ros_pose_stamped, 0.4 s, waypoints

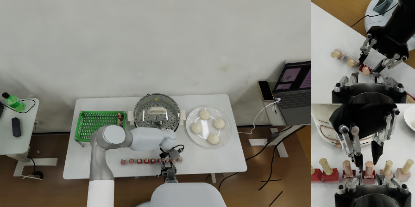R 378 -65 31, 71 1 -70, 1 -100 0, 37. L 392 -61 63, -9 -6 -99, -54 84 0, 35. Camera 76 37 1348, 49 -3 -87, -3 -100 1
right_pose: {position: {x: 0.3785, y: -0.0647, z: 0.0313}, orientation: {x: -0.923, y: -0.007, z: -0.385, w: 0.003}}
right_gripper: {position: 0.0374}
left_pose: {position: {x: 0.3916, y: -0.0609, z: 0.0627}, orientation: {x: 0.280, y: -0.958, z: 0.016, w: 0.050}}
left_gripper: {position: 0.0351}

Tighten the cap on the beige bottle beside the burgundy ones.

right_pose: {position: {x: 0.3614, y: -0.0676, z: 0.0399}, orientation: {x: -0.924, y: -0.008, z: -0.383, w: 0.002}}
right_gripper: {position: 0.0366}
left_pose: {position: {x: 0.3861, y: -0.0631, z: 0.0613}, orientation: {x: 0.506, y: -0.860, z: 0.033, w: 0.053}}
left_gripper: {position: 0.0360}
